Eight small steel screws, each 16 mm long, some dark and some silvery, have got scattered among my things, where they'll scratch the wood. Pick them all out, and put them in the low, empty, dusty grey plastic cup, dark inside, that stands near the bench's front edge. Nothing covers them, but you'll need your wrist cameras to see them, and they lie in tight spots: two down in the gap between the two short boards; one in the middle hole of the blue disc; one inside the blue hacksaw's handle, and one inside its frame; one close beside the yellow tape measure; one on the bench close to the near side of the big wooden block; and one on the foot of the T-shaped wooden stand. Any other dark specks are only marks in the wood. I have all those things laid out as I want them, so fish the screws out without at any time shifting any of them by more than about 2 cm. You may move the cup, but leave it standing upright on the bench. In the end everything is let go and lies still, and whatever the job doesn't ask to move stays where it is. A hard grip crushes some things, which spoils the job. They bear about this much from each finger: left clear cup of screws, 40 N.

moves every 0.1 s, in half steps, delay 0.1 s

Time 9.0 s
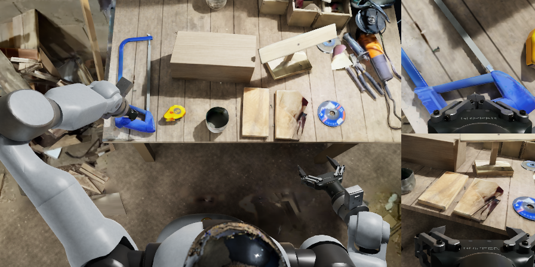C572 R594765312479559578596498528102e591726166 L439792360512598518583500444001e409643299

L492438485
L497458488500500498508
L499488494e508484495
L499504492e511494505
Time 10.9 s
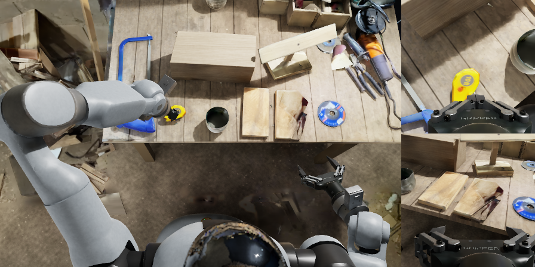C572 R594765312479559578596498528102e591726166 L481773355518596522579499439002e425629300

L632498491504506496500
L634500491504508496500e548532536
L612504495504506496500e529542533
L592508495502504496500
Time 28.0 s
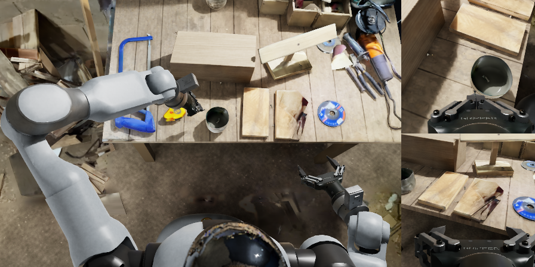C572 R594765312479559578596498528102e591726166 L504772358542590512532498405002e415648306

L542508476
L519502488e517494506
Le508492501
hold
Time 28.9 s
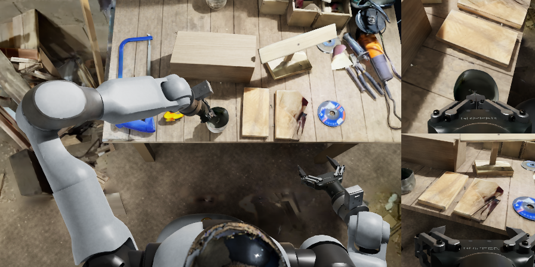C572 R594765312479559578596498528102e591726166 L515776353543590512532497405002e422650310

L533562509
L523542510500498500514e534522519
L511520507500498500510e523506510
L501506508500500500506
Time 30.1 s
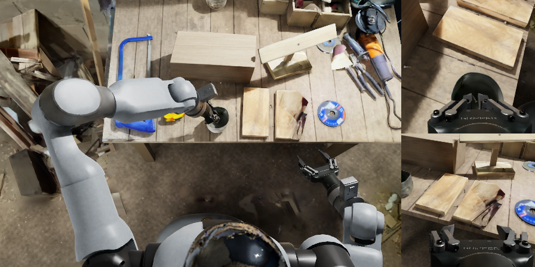C572 R591765320479559578596498527068e597730173 L517780354543589511533496406012e426652312

R460498584498498500460e673452588 L425430493500500500540
R464508566492496497460 L408458503500500500540
R468508563489498495475 L391492513500498500540e448478459
R468506567487498495488e637424650 L393502520500500500540e454490464
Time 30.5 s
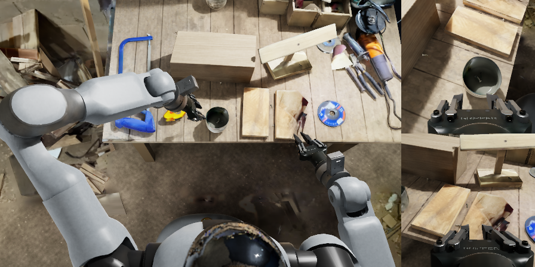C572 R584765336479561577596499526018e624725192 L501768354543589511533496406047e414643303

R474504559481498492500e622408659 L407510517500500502540
R485502550479500490500 L426506521500498500536
R488498541483500492500 L463500510500498500520
R490498537485500493500e537436609 L485498508502498500508
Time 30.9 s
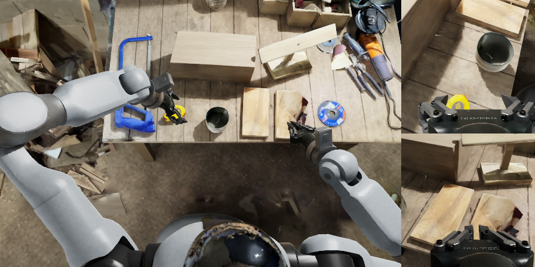C572 R579766346481570569597500526011e644712218 L486769357543590510532496405093e407643298

R491500533487500493500e525442596
R499500532489500493500
R495502531487502495500
R495504531487502495500e503462576
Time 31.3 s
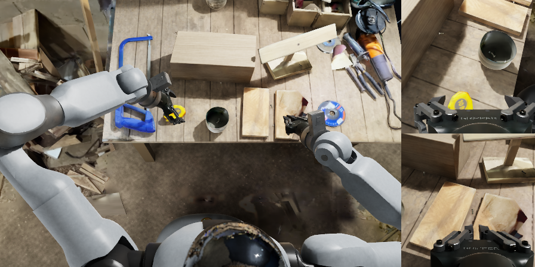C572 R576767352484577561597500526011e649702237 L484769358543590511533496406101e406643297

R495502533489502495500
R497502532487502495500
R491510535483502496500e489450590
R494516541481502494500
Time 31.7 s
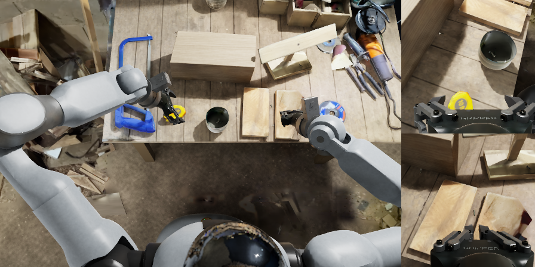C572 R574769357486585551597501524011e648694255 L484769358543589512533496406101e406643297

R493532549475504490500
R493544551471504489500
R500554546477502490500
R508560537483502494500e452466581
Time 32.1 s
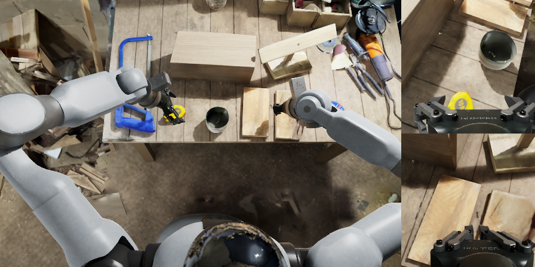C572 R571776364491593535598501522011e641683276 L484769358543589512533497406101e406643297

R508542517489504495500
R507512509
R502498504
hold
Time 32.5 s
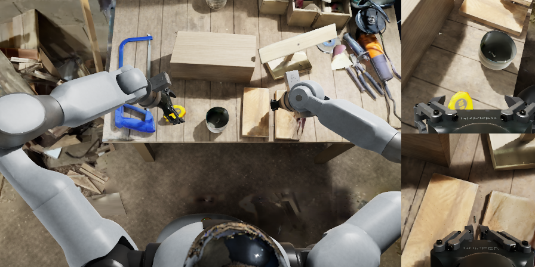C572 R571783368494595529598500520011e636679285 L484769358543589512533497406101e406643297

hold
R501520506
R499538512
R499544508
R499536506e482484524
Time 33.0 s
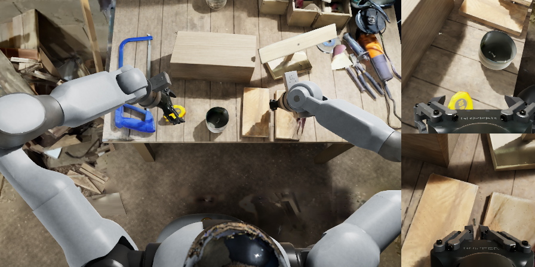C572 R571787369494595530598500520011e635680287 L484769358543589512533497406101e406643297

R499524506e482472524
R503514506
R502508504
R500508502
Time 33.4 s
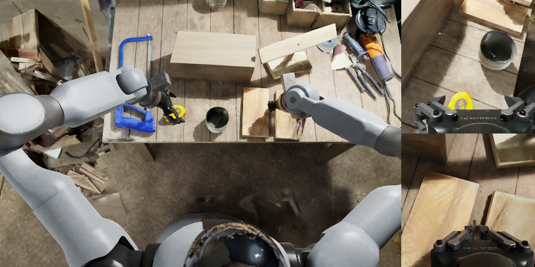C572 R571791370494595530598500520011e632678290 L484769358543589512533497406101e406643297

R498510502e485474515
R498512502e482468520
R504510498
R505510493
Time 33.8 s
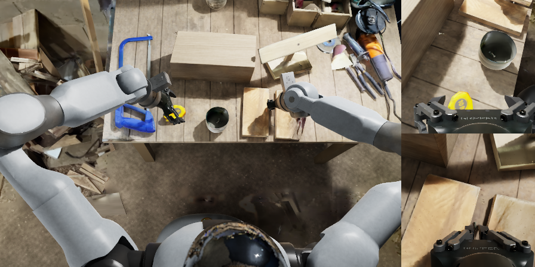C572 R570792372493595530598500520010e630674292 L484769358543589512533497406101e406643297

R505510491
R505510491
R505510491
R505510491
R505510491
R505510491
R505510491
R505510491
R505510491
R505510491
R505510491
R505506491
R505502491
R505504491498500500495
R503506494498498500495e489474511
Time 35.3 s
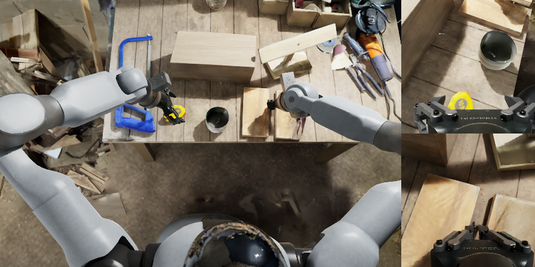C572 R571792372494595530598500520009e629673293 L484769358543589512533497406101e406643297

R502506496498498500495e483468514
R506506497
R507492493
R507480489
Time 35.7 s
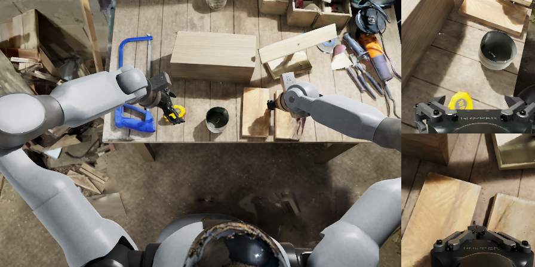C572 R571792371493595530598501521002e628669294 L484769358543589512533497406101e406643297

R504454483e509458485
R502438480e510446479
R503456490
R501486494
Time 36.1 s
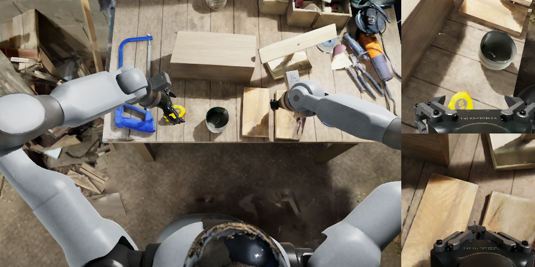C572 R572783368493595530598501521002e629663291 L484769358543589512533497406101e406643297

R501502494
hold
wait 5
R491476489
R482452480
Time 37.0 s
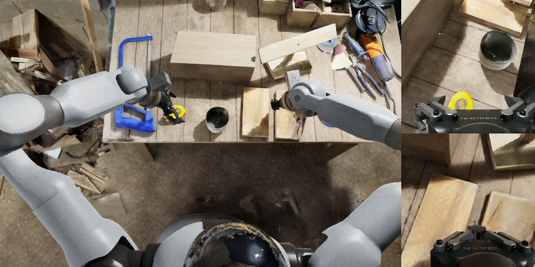C572 R572783368493595529598500521002e630662291 L484769358543589512533497406101e406643297

R437454476504498500500
R399468476
R374484468502492502500e448482547
R377486472502492502500
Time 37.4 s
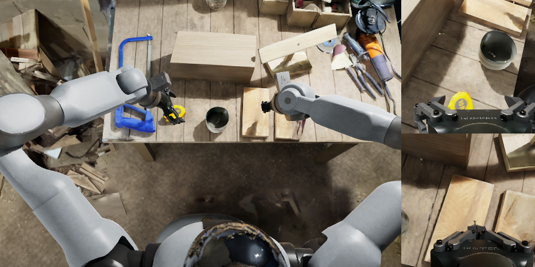C572 R559775362494595530598500520002e627657293 L484769358543589512533497406101e406643297

R383490471502494500500
R379488472502494502500
R380496467502494502500e445528550
R381500469e442542548
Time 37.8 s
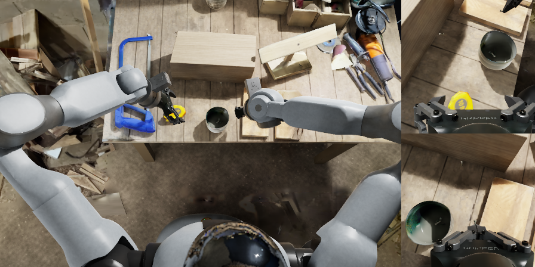C572 R536772357493595532597499523002e615656303 L484769358543589512533497406101e406643297

R397508470
R415508478500496502500
R459504492e479524516
R483502496e498520504
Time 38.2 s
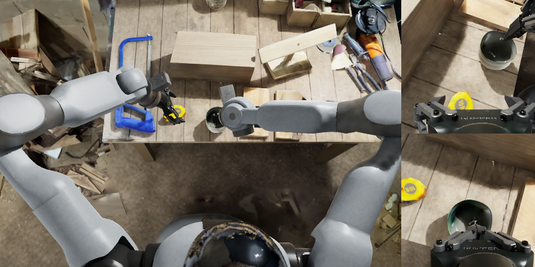C572 R519773352492594532597500525002e605662310 L484769358543589512533497406101e406643297

hold
hold
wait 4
R497522508
R496544517
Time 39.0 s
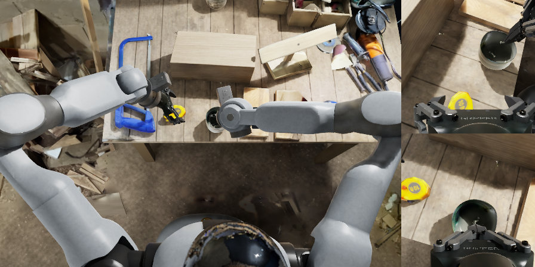C572 R517774352492594532597500525002e605665311 L484769358543589512533497406101e406643297

R494564519
R494568521e489562511
R497548512500500500509e494550505
R498528502498500500509
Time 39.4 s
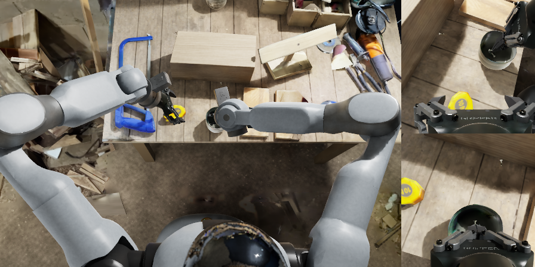C572 R517784356492594533597500526002e602671313 L484769358543589512533497406101e406643297

R496508502500500500507
R498504500
hold
hold
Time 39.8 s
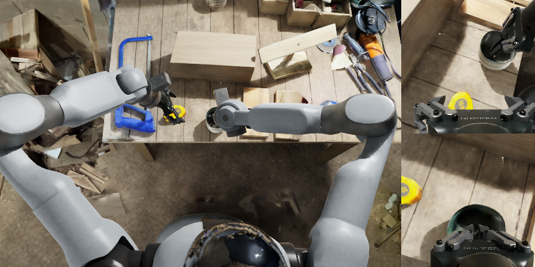C572 R516787357492594532597500525009e602674313 L484769358543589512533497406101e406643297

hold
R503466488
R506430475
R523400472500500502500
R543396470500502502500e576472454
R585436486500506502500e597502438
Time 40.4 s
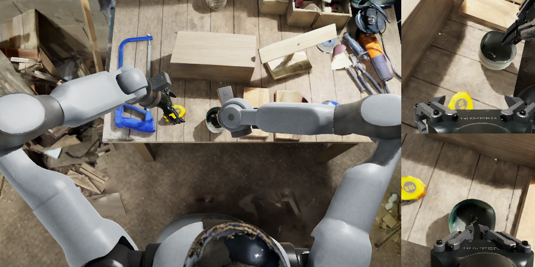C572 R519776352492595532597500525009e606668310 L484769358543589512533497406101e406643297

R608480500500506502500
R631508505498508500500
R629510506498508500500
R632508509498510500500e580514412
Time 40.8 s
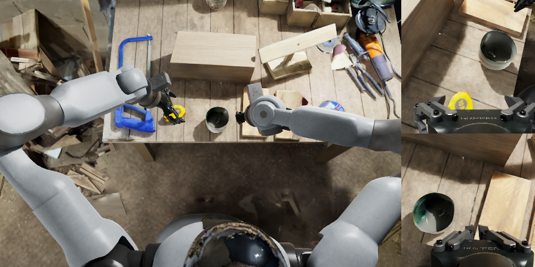C572 R542769352493594532598500521009e627669295 L484769358543589512533497406101e406643297

R631508507498508500500e572516411
R629510508498508502500
R632510509498510500500
R634508511498510500500
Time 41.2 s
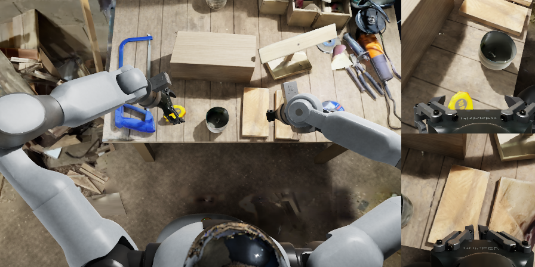C572 R565771353494595532599500517009e640671279 L484769358543589512533497406101e406643297

R634508513500510500500
R636508511500510500500
R634508509498510500500
R638506513498510498500
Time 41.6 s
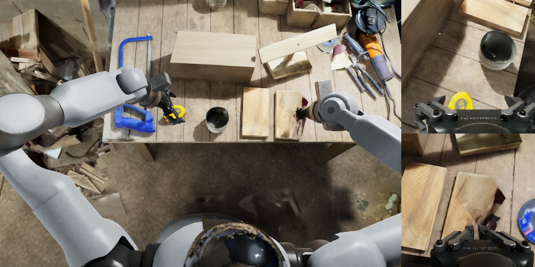C572 R593773356496595531599501511009e647669264 L484769358543589512533497406101e406643297

R642506514500510498500
R640510513500510498500
R638516513498510498500e495472494
R594534517498508498500e486480525
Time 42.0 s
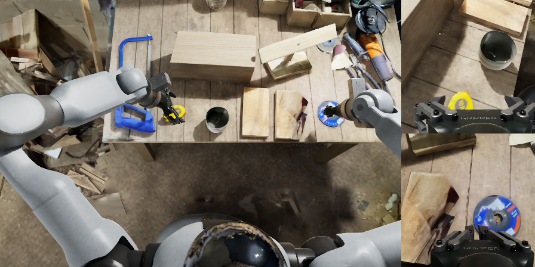C572 R619776358497595530600501506009e647660261 L484769358543589512533497406101e406643297

R554550523
R517536510
R510516499
hold
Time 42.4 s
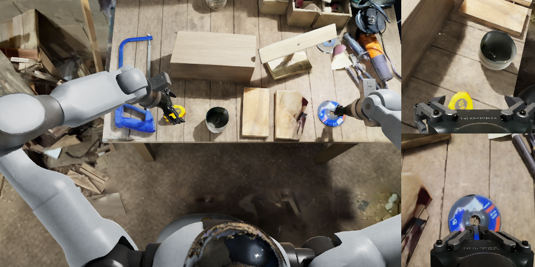C572 R629783361499595530600500503009e645659266 L484769358543589512533497406101e406643297

hold
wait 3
R501520506
R501540512
R501544508
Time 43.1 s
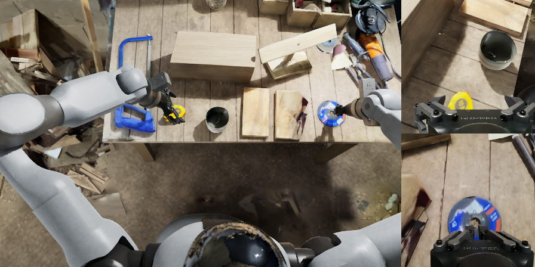C572 R629785362499595530600500503009e644659267 L484769358543589512533497406101e406643297

R501536506e480492540
R501522506e479484534
R506516501
R504510502
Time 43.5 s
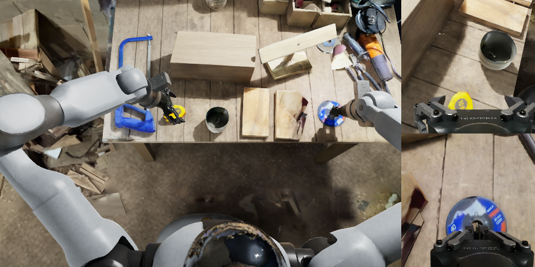C572 R629791364499595530600500503009e641659274 L484769358543589512533497406101e406643297

R502508500
R500506500500500500495e486484517
R500506498500500500495e482480522
R503506494498500498495
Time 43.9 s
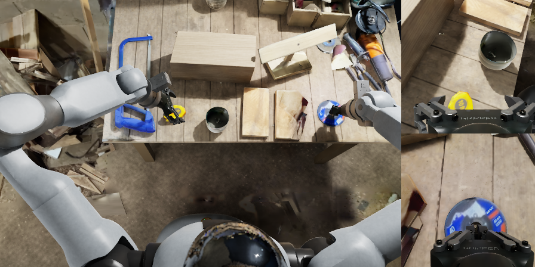C572 R629792365499595531600501503004e639658277 L484769358543589512533497406101e406643297

R507506493
R505496493
R505488491
R504474496500500500508e492470499
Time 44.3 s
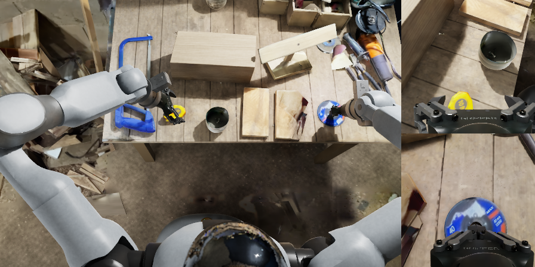C572 R629791364499595530600500503001e638655278 L484769358543589512533497406101e406643297

R500466500e488464499
R501456488
R498452474
R498470480
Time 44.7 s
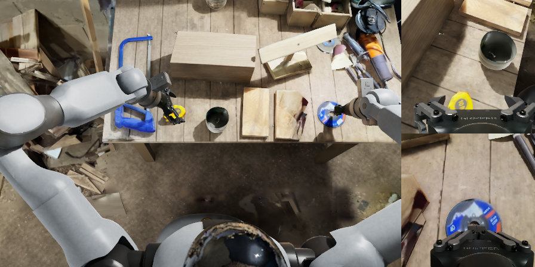C572 R630785362499595530600500503002e637650276 L484769358543589512533497406101e406643297

R497490494e498486496
Re493492507
hold
R498496502
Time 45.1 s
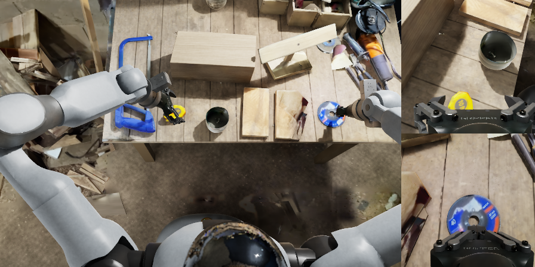C572 R630783360499595530600500503002e638648273 L484769358543589512533497406101e406643297

R498496502
hold
hold
hold
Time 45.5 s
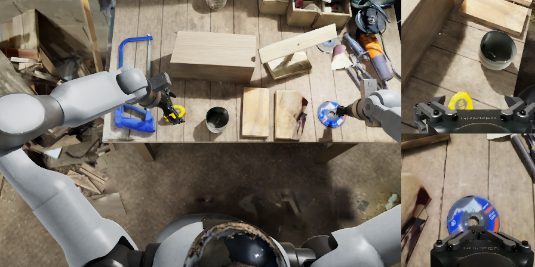C572 R630782361499595530600500503002e638647273 L484769358543589512533497406101e406643297

R475474490
R454450482500498500500
R406458485500492502500
R374482486500492502500e472466523
R352494486500490500500e462472542
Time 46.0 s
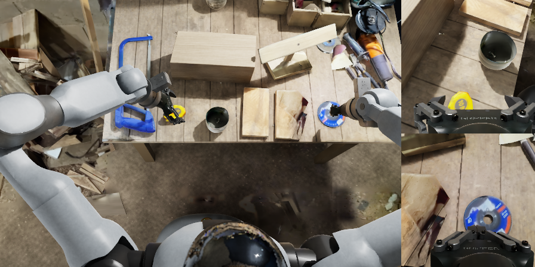C572 R618775358498595531600500504002e637643271 L484769358543589512533497406101e406643297

R354494488500488498500
R354498488500488500500
R356498488500488502500
R356498486500490502500
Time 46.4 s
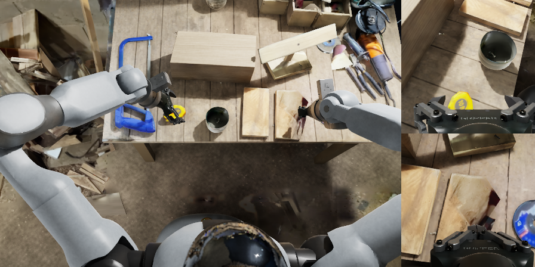C572 R589774357497595531599500510002e629639281 L484769358543589512533497406101e406643297

R356496488500490500500e459512556
R354498486500488500500e457522558
R352498488502490502500
R354496488502490500500
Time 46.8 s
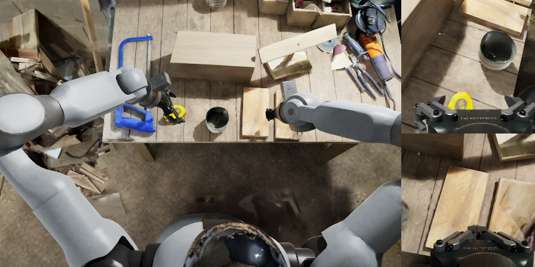C572 R565773355495595532599500515002e621640290 L484769358543589512533497406101e406643297

R356496488500488500500e442534562
R356498490500488500500e447552559
R356504490500492502500
R377506492500492502500
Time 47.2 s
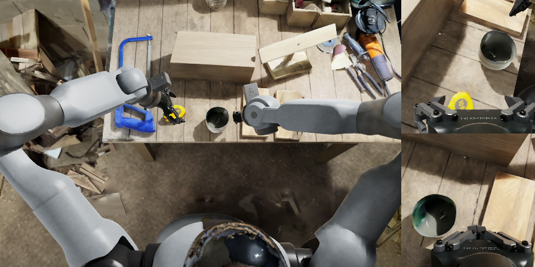C572 R537772353494595532598499521002e609645303 L484769358543589512533497406101e406643297

R403508493500492500500e458554540
R452506499e490550521
R478504496
hold
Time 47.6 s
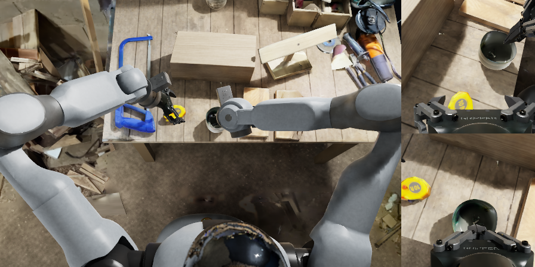C572 R517773352491594532597500526002e599653311 L484769358543589512533497406101e406643297

hold
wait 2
R499524508
R498546516
R496564518e500570516
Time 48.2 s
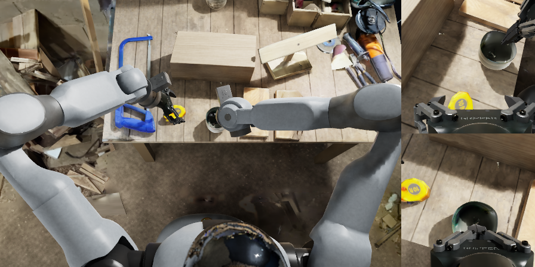C572 R517776353491594532597500526002e599656311 L484769358543589512533497406101e406643297

R496568522e501580514
R495550511498502502514
R497524506500502502513
R496506502500500500509
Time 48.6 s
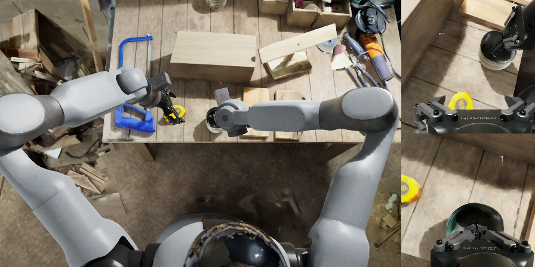C572 R517786356492594532597500526008e598666314 L484769358543589512533497406101e406643297

hold
Re504510500
Re506510499
hold
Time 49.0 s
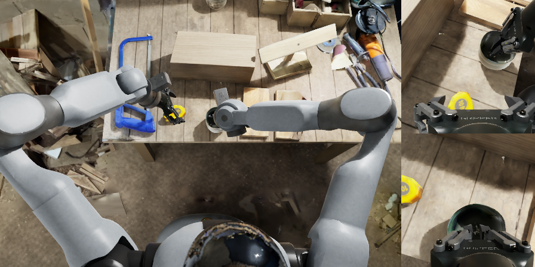C572 R516787357492594532597500526013e598667314 L484769358543589512533497406101e406643297

hold
R503464490
R508428475
R510406501508500503500e554476473
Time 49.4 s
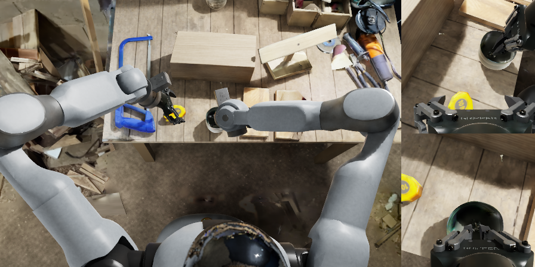C572 R517783355492595531597500525013e600666313 L484769358543589512533497406101e406643297

R517408529515498505500e559490468
R521462576517500506500
R521510613519500506500
R528544628517502504500
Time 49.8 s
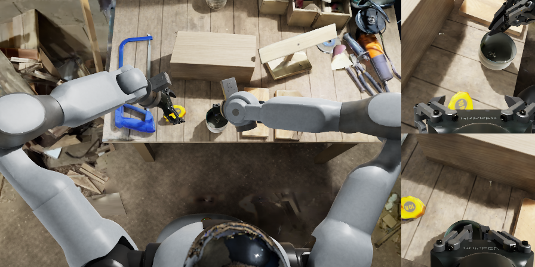C572 R520770365488590541596500527013e607664309 L484769358543589512533497406101e406643297

R530550628517502504500e501568506
R516556601512502503500e491572509
R505564570508502503500
R497540534
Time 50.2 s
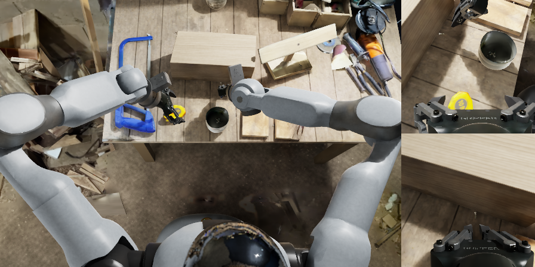C572 R523780388486585551596500527013e607674310 L484769358543589512533497406101e406643297

R503516510
hold
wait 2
R495518511
R494536523
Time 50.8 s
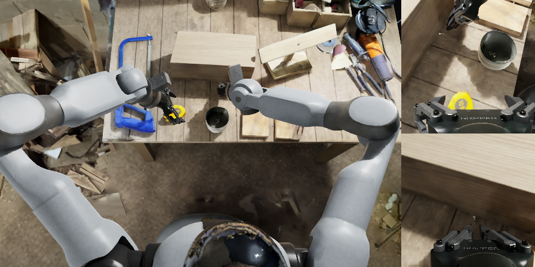C572 R523784390486584552596500527013e605678311 L484769358543589512533497406101e406643297

R496540520
R500534518
R499522512
R499516508
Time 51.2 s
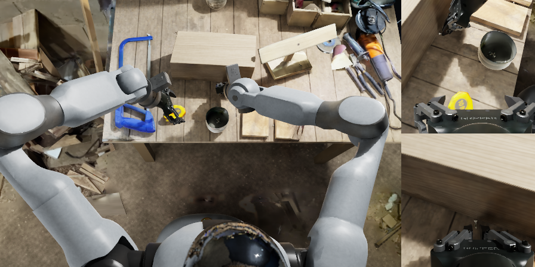C572 R522790394485584552596500527013e601682313 L484769358543589512533497406101e406643297

R500510504
R498508504
R500508502500500500495
R500506500500500500495
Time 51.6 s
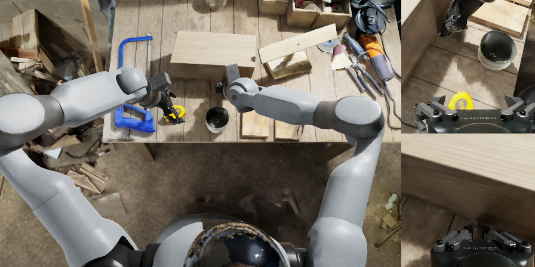C572 R522792396485584552596500527013e600683314 L484769358543589512533497406101e406643297

R500506500498500500495
R502506500498500498495
R503494492500500498495
R506482483e519500492
